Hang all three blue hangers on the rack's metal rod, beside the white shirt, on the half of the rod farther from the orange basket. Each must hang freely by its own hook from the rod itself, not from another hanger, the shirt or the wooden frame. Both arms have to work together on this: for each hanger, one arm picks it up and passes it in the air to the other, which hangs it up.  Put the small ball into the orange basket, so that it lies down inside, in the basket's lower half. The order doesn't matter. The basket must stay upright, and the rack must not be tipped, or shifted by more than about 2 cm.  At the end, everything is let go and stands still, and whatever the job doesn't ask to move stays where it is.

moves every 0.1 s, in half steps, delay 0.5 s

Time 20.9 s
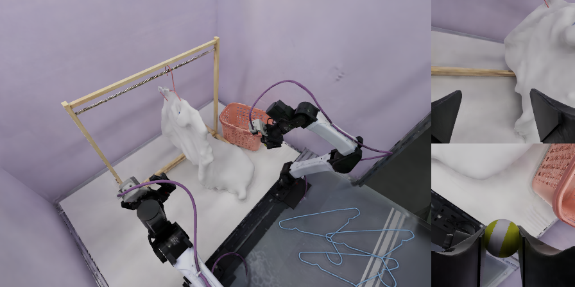C551 R558689404455588518501480598035 L447662339459511590578452541088

R469502591489512505490
R469510591489510508490
R470512593487510510490
R471518591488510511490
R474520591487510512490
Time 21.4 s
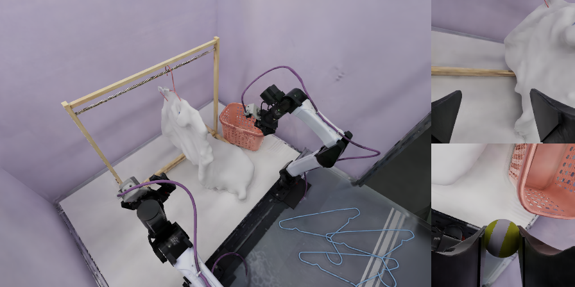C551 R557686422464590525518480596035 L447662339459511590578452541088

R476528590487510512490
R480532589487508512490
R480526563491504511490
R483526555491502511490
R483524549493502513490
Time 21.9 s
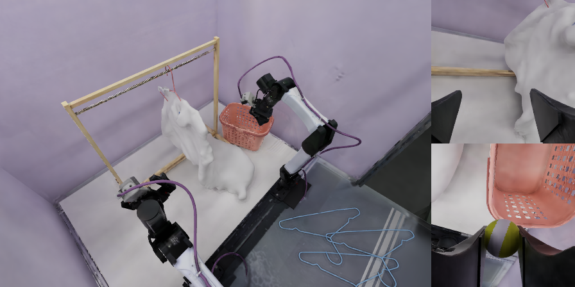C551 R555687438465591523529487595035 L447662339459511590578452541088

R485526551493502513490
R488526542493502510490
R487528532491500508490
R485524525494500508490
R488524525494500508490
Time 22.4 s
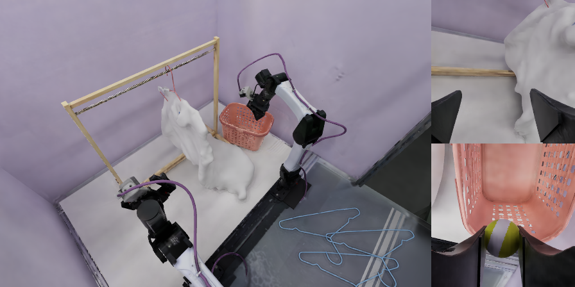C551 R554692452463591520537494593035 L447662339459511590578452541088

R490524524494500508490
R490528521493500507490
R488530520493498507490
R490530518493498507490
R490530515493498507490
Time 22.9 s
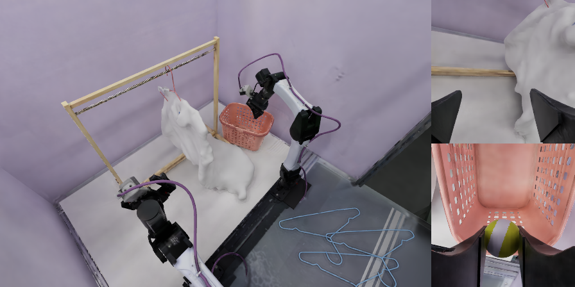C551 R553696459461590519541498591035 L447662339459511590578452541088

R491528511493498504490
R491526505493498504490
R491526503491498503490
R492526500491498503490
R493526498491498503490
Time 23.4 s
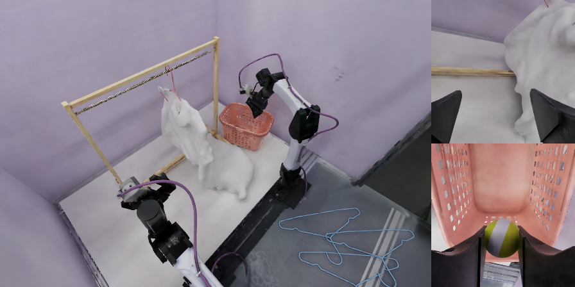C551 R553697462460590520542499591035 L447662339459511590578452541088

R493526498491498503490
R494524497491498503490
R497520497491498503490
R499510499
hold
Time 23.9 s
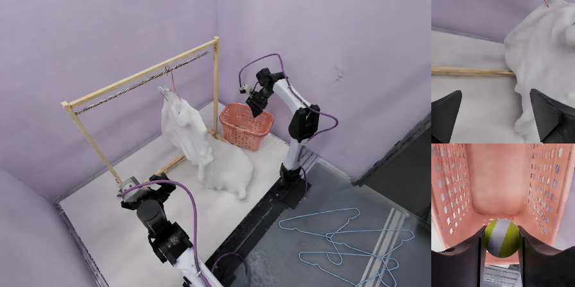C551 R553698463459589521542498591035 L447662339459511590578452541088

hold
hold
hold
hold
R507526496497506494490
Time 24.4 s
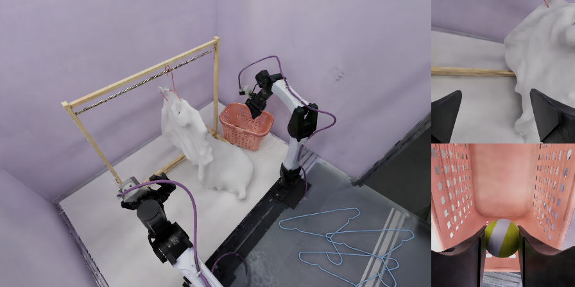C551 R552701463458589517542503591035 L447662339459511590578452541088

R513552490496512490490
R516576490495516486490
R514576497499516484490
R510566510506514486490
R501564516507510487490
R495568515507506487490
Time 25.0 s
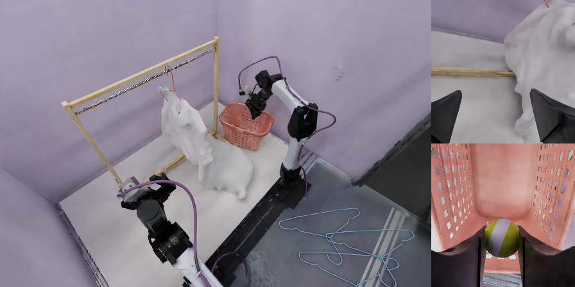C551 R552703463458589515541504591035 L447662339459511590578452541088

R494572517506504486490
R494582517502504484490
R495588515500504483490
R497564514500504486490
R498556513503504489490
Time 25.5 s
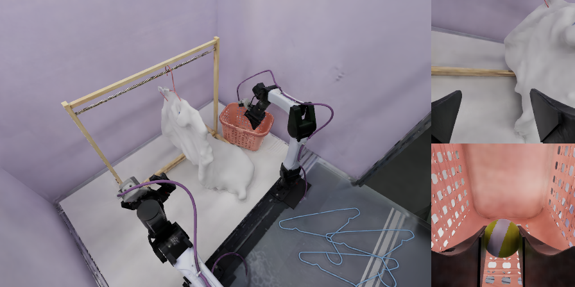C551 R555720460465593510547507588035 L447662339459511590578452541088

R498546513504504490490
R498548510504504490490
R500542506503504489490
R497536506502504490490
R498528507503504492490
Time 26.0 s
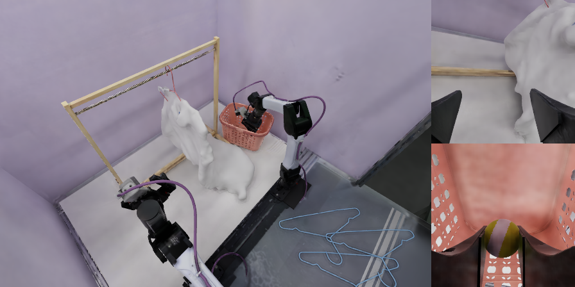C551 R554735460471595508547507588035 L447662339459511590578452541088

R500526506504504493490
R501528501502504493490
R500524500502504493490
R500522503502504493490
R501522501502504493490
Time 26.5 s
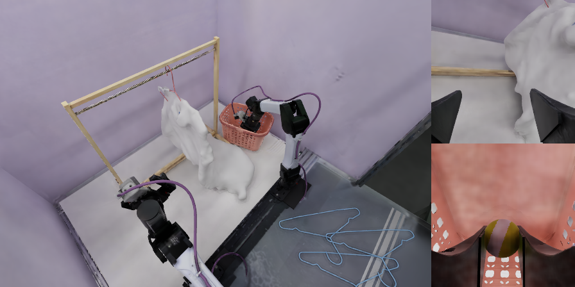C551 R554742461473596509547505588035 L447662339459511590578452541088

R501522499502504493490
R501518499502502493490
R501512499502502493490
R501508499502502493525
R501506499502502493525
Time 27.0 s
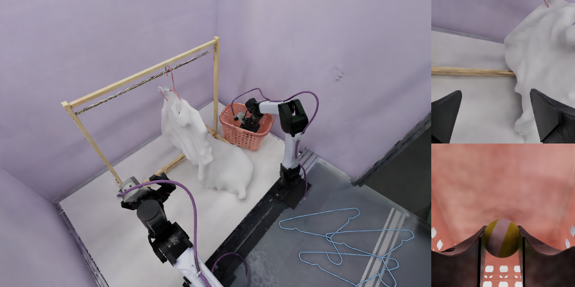C551 R554746462473596509547505588035 L447662339459511590578452541088

R503506497500502492524
R503506497500502492500
R503506497499502493500
R503504497
R503502500
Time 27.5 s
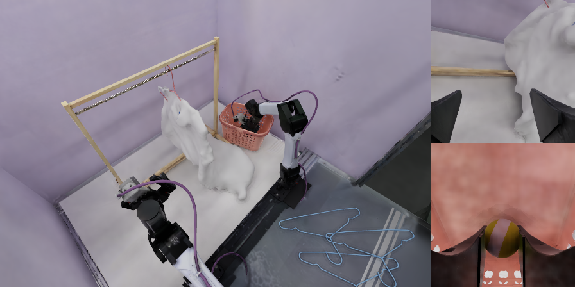C551 R554748462473596510548504588045 L447662339459511590578452541088

hold
hold
hold
hold
hold
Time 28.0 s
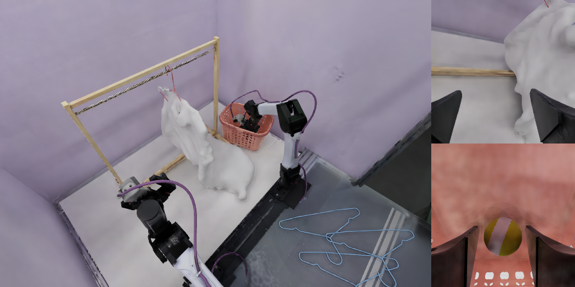C551 R554748462476596510548503588058 L447662339459511590578452541088

hold
R501490499
R501480499
R504442499500500503500
R503404503506500506500
R500370508511500512500
R500348506514500517500
R501336501517500520500
R503338497515500524500
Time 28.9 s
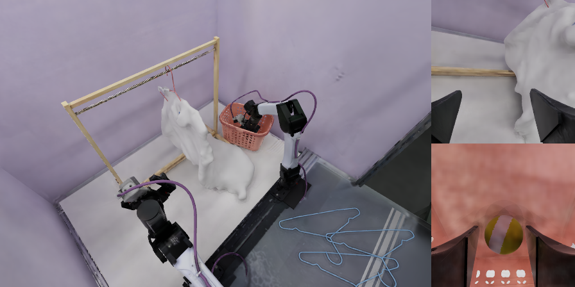C551 R554748461477597508548504587058 L447662339459511590578452541088

R506346492512498524500
R504352487511498523500
R504352487511496523500
R503350486512494524500
R501364472512490519500
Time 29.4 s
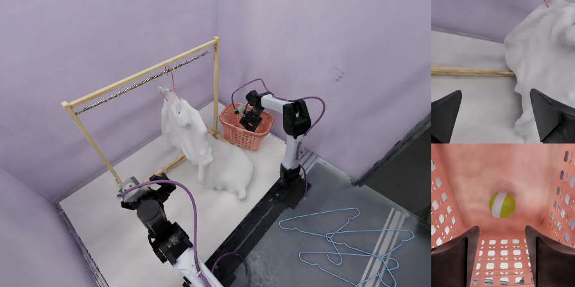C551 R554729462474596512549502587058 L447662339459511590578452541088

R499382456512486513500
R494404428514478506500
R490416412517472503500
R485420406518468502500
R489430402523464500496
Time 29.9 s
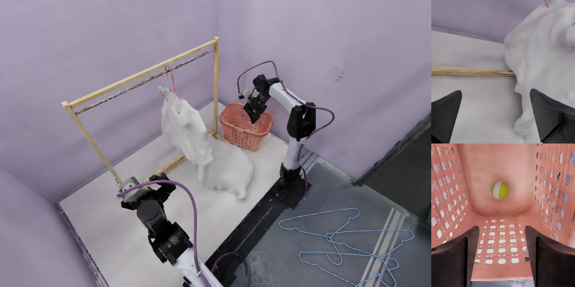C551 R554706464465592518550502586058 L447662339459511590578452541088

R498446402520466498500
R502460407521466496500
R505472404518464496500
R508480404518464496500
R510484410518464496500
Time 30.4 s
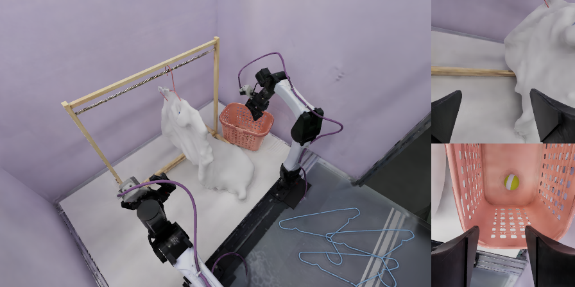C551 R552692453461590519540498591058 L447662339459511590578452541088

R510490410520464498500
R512494411518462499500
R511498420517464500500
R514502420516462502495
R513508418514460500495
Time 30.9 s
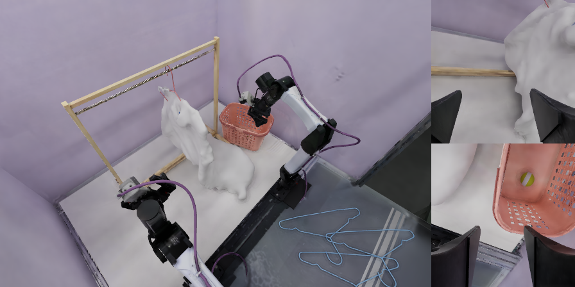C551 R551685434459589519520489597055 L447662339459511590578452541088

R511512428511464500500
R511514428510462502500
R511518428507460504500
R510518441507466504500
R511520434504462504500
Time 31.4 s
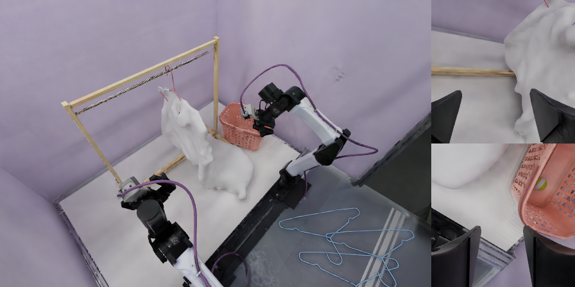C551 R552685417456589516497481598052 L447662339459511590578452541088

R510522429503460506500
R507522444501466504500
R508524439499464504495
R510524435496464504495
R513532421490456501494
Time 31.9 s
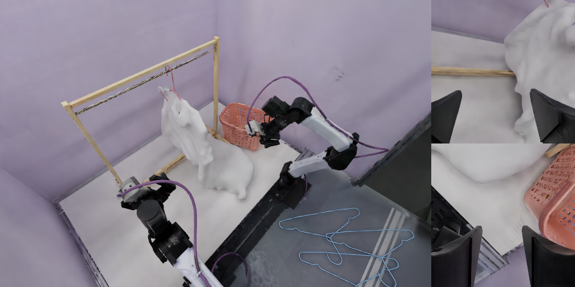C551 R554688402454588507473478594051 L447662339459511590578452541088

R514532414489452500500
R517530417484454498500
R520530414483454497500
R523530414482454493500
R529528414482454490500
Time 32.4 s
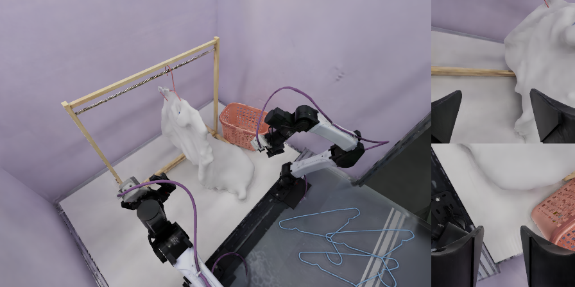C551 R556692389454589494449479583046 L447662339459511590578452541088

R530524416480456488495
R534524417480456485495
R538522419483456483495
R541522419483456480500
R545522420485456478500
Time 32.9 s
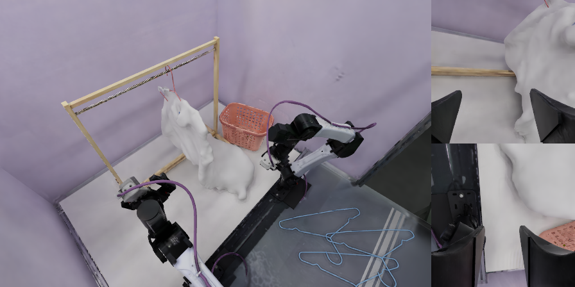C551 R560698374464590476424487563044 L447662339459511590578452541088

R548522423486458477500
R552518425488458476500
R557516426489456474500
R559514429491456476495
R565512432492456474495
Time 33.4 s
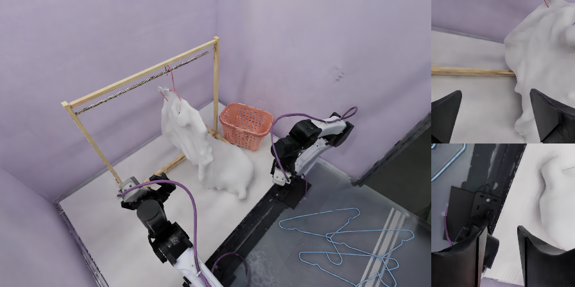C551 R568701360484591462407499537039 L447662339459511590578452541088

R571510435492456474495
R575508436495458474500
R579506438495456474500
R580502439495456474500
R583498439495456474500
